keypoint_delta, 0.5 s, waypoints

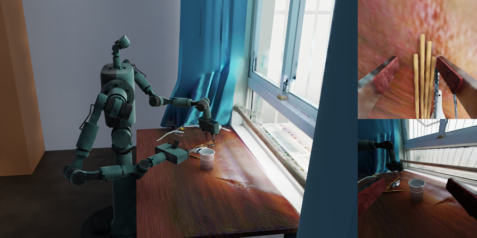R 37 697 1499, 70 1 72, 72 0 -70, 86. L 211 861 1976, 16 98 14, 62 1 -79, 52. Camera 889, 0 34 94, 100 0 0

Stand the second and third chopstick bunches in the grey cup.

R500500500500500500500500500 L505496495498500501504502494
